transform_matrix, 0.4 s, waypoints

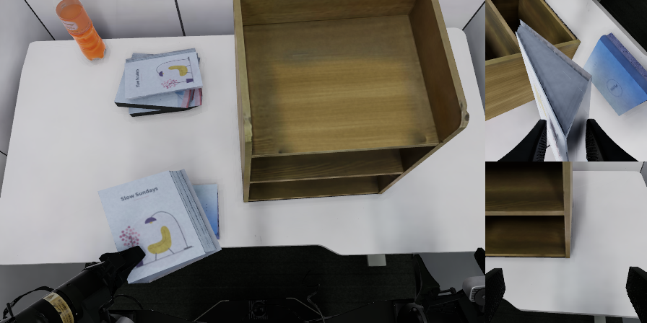R 101 -300 259, 86 7 -50, 6 -100 -2, 99. L 118 225 255, 55 -54 -64, -34 56 -76, 29. Camera 46 31 957, 32 1 -95, -3 -100 -2
right matrix: 0.503 0.065 0.862 0.101 0.012 -0.998 0.068 -0.300 0.864 -0.024 -0.502 0.259; gripper: 0.099
left matrix: -0.766 -0.336 0.548 0.118 -0.631 0.557 -0.540 0.225 -0.124 -0.760 -0.638 0.255; gripper: 0.029

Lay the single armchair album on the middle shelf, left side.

left matrix: -0.926 -0.157 0.345 0.079 -0.368 0.590 -0.719 0.166 -0.091 -0.792 -0.604 0.278; gripper: 0.000
